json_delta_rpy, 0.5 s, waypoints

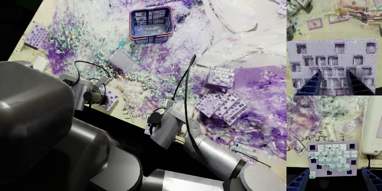R 202 -289 115, 17 1 -98, 9 -100 0, 86. L 218 59 41, 22 -5 -97, -22 -98 0, 41. Camera 125 -218 925, 20 9 -98, 38 -93 0

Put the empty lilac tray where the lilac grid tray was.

{"right": {"position": {"x": -0.6, "y": -0.7, "z": 1.0}, "rotation": {"roll": 0.0, "pitch": 0.1, "yaw": -0.2}}, "left": {"position": {"x": 0.0, "y": 0.0, "z": -10.0}, "rotation": {"roll": 0.3, "pitch": 0.0, "yaw": 0.0}, "grip": 0.29}}
